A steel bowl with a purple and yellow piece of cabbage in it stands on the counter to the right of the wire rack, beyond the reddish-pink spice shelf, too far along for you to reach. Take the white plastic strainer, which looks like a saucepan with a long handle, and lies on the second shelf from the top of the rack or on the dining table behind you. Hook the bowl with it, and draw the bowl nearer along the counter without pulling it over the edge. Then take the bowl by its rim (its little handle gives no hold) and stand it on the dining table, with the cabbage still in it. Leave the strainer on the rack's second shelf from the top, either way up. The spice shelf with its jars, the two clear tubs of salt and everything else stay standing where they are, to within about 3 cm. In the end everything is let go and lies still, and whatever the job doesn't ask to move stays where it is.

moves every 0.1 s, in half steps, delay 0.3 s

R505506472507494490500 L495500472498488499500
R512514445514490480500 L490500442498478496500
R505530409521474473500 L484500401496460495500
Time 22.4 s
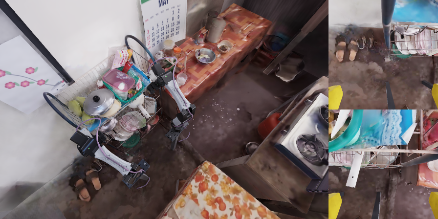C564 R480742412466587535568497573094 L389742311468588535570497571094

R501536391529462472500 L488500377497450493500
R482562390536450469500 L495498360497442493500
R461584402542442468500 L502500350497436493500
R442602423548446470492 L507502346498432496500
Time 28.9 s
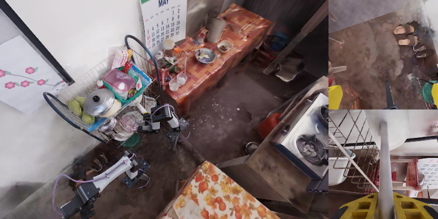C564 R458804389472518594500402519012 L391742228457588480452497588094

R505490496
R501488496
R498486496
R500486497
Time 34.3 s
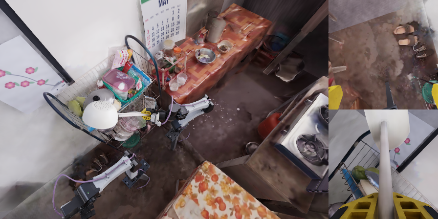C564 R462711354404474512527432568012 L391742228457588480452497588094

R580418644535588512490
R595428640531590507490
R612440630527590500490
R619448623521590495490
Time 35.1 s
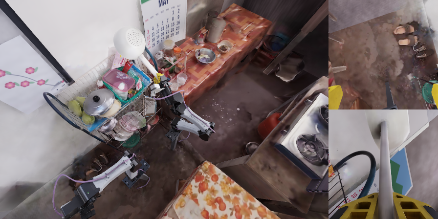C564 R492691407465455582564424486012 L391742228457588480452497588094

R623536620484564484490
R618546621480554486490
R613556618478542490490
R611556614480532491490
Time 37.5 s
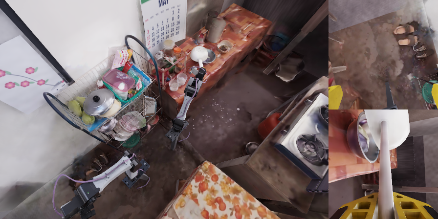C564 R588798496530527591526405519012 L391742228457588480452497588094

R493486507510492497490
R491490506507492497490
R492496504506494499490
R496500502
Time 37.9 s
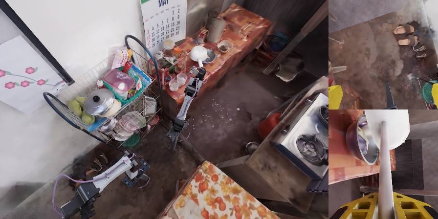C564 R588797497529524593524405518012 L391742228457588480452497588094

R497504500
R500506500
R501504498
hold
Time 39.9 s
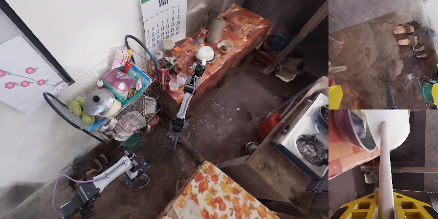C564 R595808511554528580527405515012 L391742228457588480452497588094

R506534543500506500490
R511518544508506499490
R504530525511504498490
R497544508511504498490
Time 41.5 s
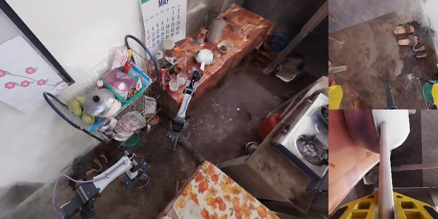C564 R595830514557518580525403504012 L391742228457588480452497588094

R458492431
R456492430
R456490430
R457490429
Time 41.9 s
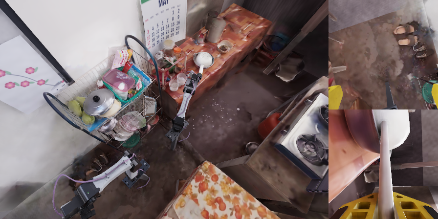C564 R590829502556519580526403505012 L391742228457588480452497588094

R457490429
R457490429
R460490428494500501490
R460490428
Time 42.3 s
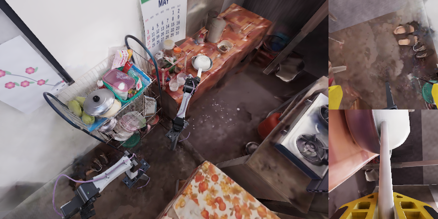C564 R584829491556520581526404506012 L391742228457588480452497588094

R463490435
R465490442
R472490453
R476490461
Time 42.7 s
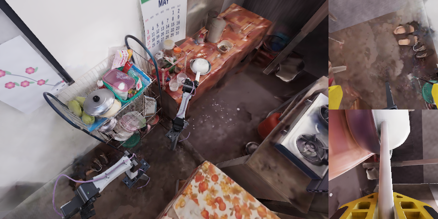C564 R579828479556521581526404507012 L391742228457588480452497588094

R483478479
R490464493
R491442499498500499490
R493420500501500498490
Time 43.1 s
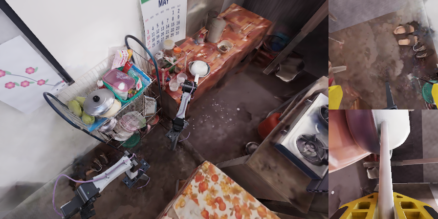C564 R576828473555521581526404507012 L391742228457588480452497588094

R494406498505502496490
R494402498505502496490
R493410495505500496490
R491418491
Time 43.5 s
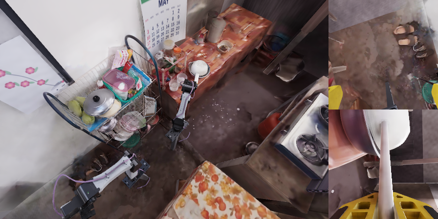C564 R576820473555520581526404506012 L391742228457588480452497588094

R492446490
R493468493
R493488493
R493498493
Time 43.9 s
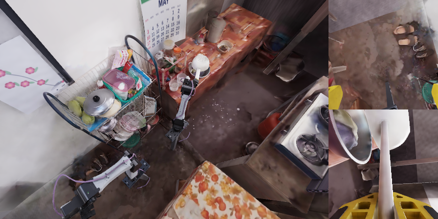C564 R576807474555516582525403502012 L391742228457588480452497588094

R493492493
R493488493
R493486495
R497484498
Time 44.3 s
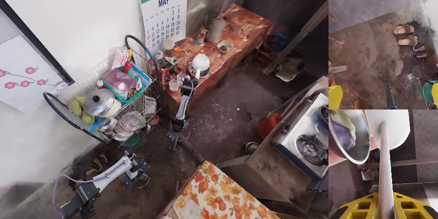C564 R576807474555518581525403504012 L391742228457588480452497588094

R500488500
R502498497
R502502497
hold
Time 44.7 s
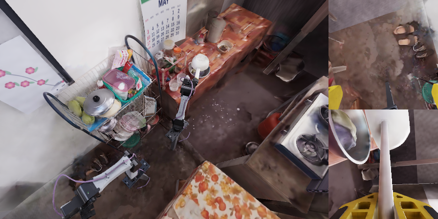C564 R575805473555517582525403504012 L391742228457588480452497588094

hold
hold
hold
R498466486506508499490
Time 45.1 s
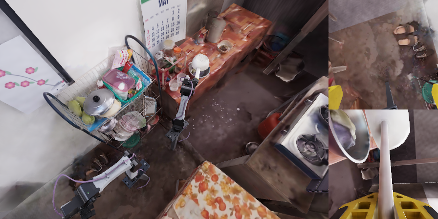C564 R575805473556518581524403504012 L391742228457588480452497588094

R493434471510514497490
R483386451518518495490
R474350443528520495490
R457334429535518495490
R446332421539514496490
R431342413540506499490
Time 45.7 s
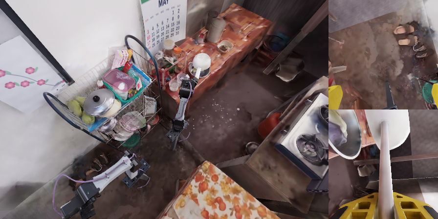C564 R572791466561511579521402497012 L391742228457588480452497588094

R424350413540500501490
R415358412544492504490
R410366413546486508490
R403376412546474510490
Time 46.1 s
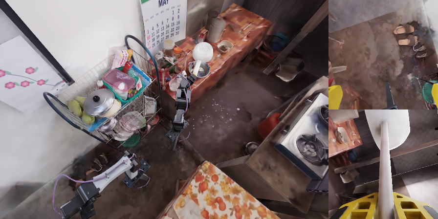C564 R559760453562488577517406472012 L391742228457588480452497588094

R397382413545466512490
R388388412544454514490
R379394415541446514490
R370404414534432514490
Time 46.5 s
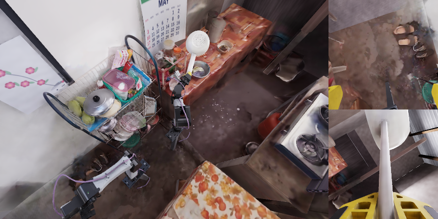C564 R542733437553465577526420446012 L391742228457588480452497588094

R364412415531422512490
R361426413524412507490
R354432412520404502490
R346448409515398496490
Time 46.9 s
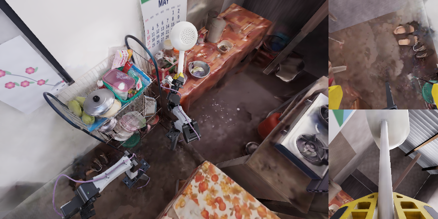C564 R521714419529447580555441441012 L391742228457588480452497588094

R339464409510394490490
R336490403502394480490
R340504393500394476490
R349520377495394472490
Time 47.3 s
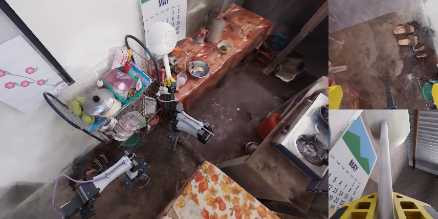C564 R501704401490437577584453473012 L391742228457588480452497588094

R357532366492394470490
R375548351488396462490
R392558341487398459490
R420574332484402452490
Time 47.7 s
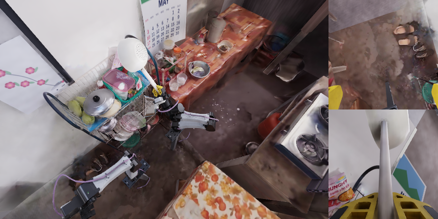C564 R479706382444440558581447524012 L391742228457588480452497588094

R440590328482404446490
R468606343486418436490
R488620364489432432490
R502634399500454427490
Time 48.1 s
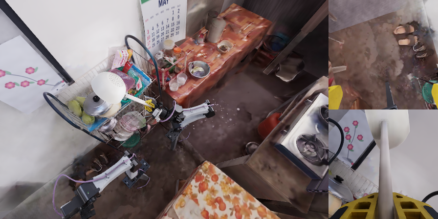C564 R466715355412457519544439566012 L391742228457588480452497588094

R510644426508470425490
R516652460523490426490
R523654482533500428490
R524650504548512436490
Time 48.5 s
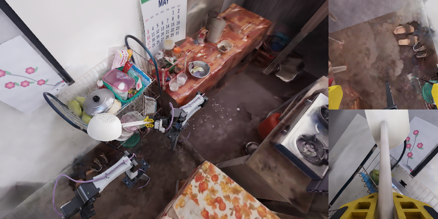C564 R466733334402489486497433575012 L391742228457588480452497588094

R522644520559518444490
R517620529559522458490
R511596532555522470490
R504554529536518484490
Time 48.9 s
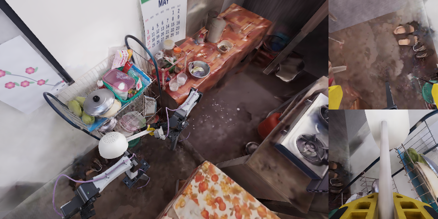C564 R470756330404524484471425560012 L391742228457588480452497588094

R502526526522514493490
R501508520511512498490
R499504516508510499490
R499504512508508499490
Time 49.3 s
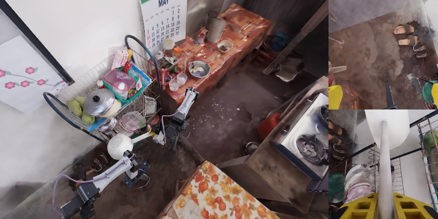C564 R472767332408538496464418545012 L391742228457588480452497588094

R498502510507506500490
R499502509506506499490
R499498504
hold
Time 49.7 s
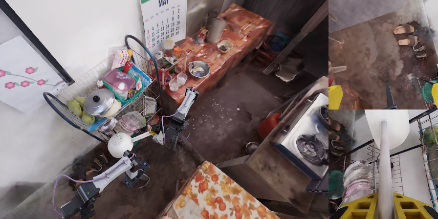C564 R472768334408538499465417544012 L391742228457588480452497588094

R500494500
R498492499
R498492499
R500494497
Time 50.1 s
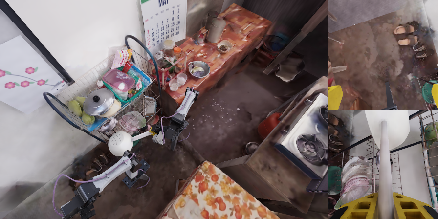C564 R472769335408539502465417543012 L391742228457588480452497588094

R500496497
R500496497
hold
R496522517514510498490
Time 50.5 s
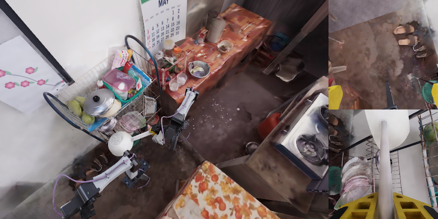C564 R472768334408539502466417543012 L391742228457588480452497588094

R493544534529522496490
R483564559539542496490
R479582583544558499490
R475576602533570506490
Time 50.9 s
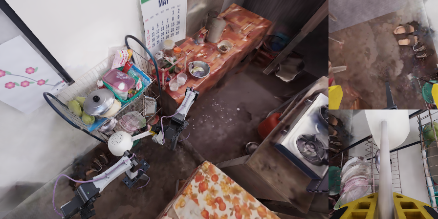C564 R471768335408538505467416542012 L391742228457588480452497588094

R474558607519574518490
R472540607503576527490
R472534607495578531490
R472534613498576528490
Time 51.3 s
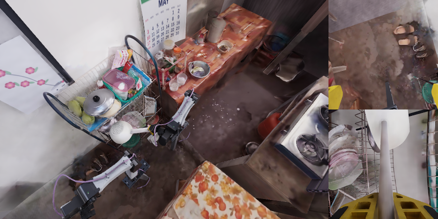C564 R467781348417537542476409532012 L391742228457588480452497588094

R476538615501572523490
R479538610510562514490
R482538602517554504490
R490544588524542490490
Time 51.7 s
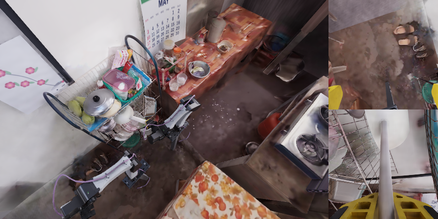C564 R461787365438530573501408538012 L391742228457588480452497588094

R494546579528534481490
R498548562528524478490
R505550552527520475490
R511550537521512480490
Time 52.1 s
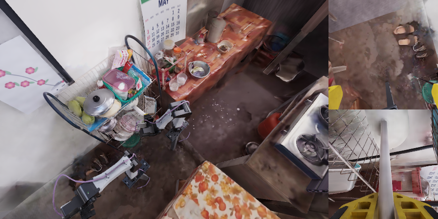C564 R458795381461525589507405529012 L391742228457588480452497588094

R516554526516508484490
R516552519511504491490
R516550516509504494490
R519544515507504497490
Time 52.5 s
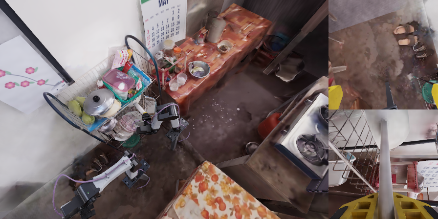C564 R457804387470520593499402521012 L391742228457588480452497588094

R518538513505504496490
R521530512505504496490
R522526510505504493490
R523518509505504493490
